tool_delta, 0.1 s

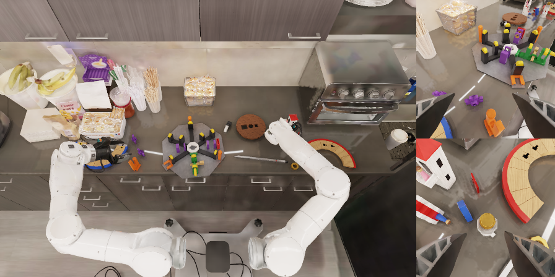R 400 1139 659, 42 86 29, 56 0 -83, 47. L -393 1058 583, 62 62 48, 61 1 -79, 77. Camera 1234, 0 86 51, 100 1 0

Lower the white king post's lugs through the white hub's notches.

R499502516499499498501 L500500500500500500501
